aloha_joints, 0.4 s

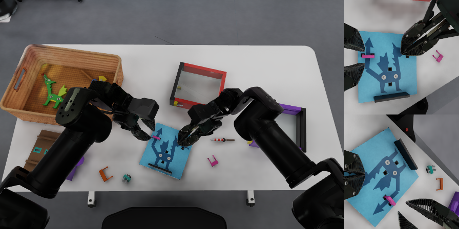R joints -41 -28 51 -71 6 -8 81, 394 -49 31, -33 56 -76, 86 51 1, 0. L joints -29 22 -35 -95 -34 17 -93, 413 57 68, -14 -43 -89, -94 35 -2, 22. Camera 146 -6 872, 39 -1 -92, 2 -100 2
[-0.499, 0.385, -0.608, -1.662, -0.586, 0.298, -1.627, 0.24, -0.708, -0.488, 0.898, -1.234, 0.097, -0.137, 1.422, 0.00]

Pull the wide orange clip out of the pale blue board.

[-0.560, 0.419, -0.680, -1.633, -0.498, 0.334, -1.580, 0.23, -0.705, -0.487, 0.902, -1.231, 0.101, -0.131, 1.421, 0.00]
